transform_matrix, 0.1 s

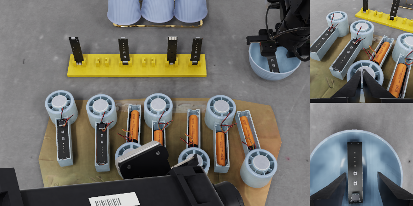R 557 -273 58, 30 -4 -95, 0 -100 4, 39. L 283 40 94, 77 44 -47, 49 -87 -1, 0. Camera 2 -1 700, 55 1 -83, 1 -100 0
right matrix: 0.955 0.002 0.296 0.557 0.013 -0.999 -0.036 -0.273 0.296 0.038 -0.955 0.058; gripper: 0.039
left matrix: 0.414 0.492 0.766 0.283 0.221 -0.870 0.440 0.040 0.883 -0.012 -0.469 0.094; gripper: 0.000

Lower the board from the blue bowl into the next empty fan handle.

right matrix: 0.946 0.008 0.323 0.561 0.008 -1.000 0.001 -0.267 0.323 0.001 -0.947 0.067
left matrix: 0.415 0.492 0.766 0.283 0.222 -0.871 0.439 0.040 0.882 -0.012 -0.470 0.094
